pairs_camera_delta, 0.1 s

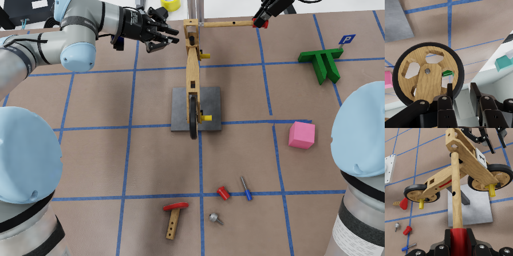R 164 -268 636, -53 62 57, 3 -66 75, 21. L -55 -279 784, 85 6 52, -4 -98 17, 25. Camera 801, -6 -41 -91

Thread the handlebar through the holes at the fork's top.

R: position x=+0 y=+0 z=+0 rotation rx=+0.1 ry=+0.0 rz=+0.0 grip=-21 | L: position x=-14 y=-4 z=-83 rotation rx=+0.8 ry=-9.0 rz=+2.9 grip=-1
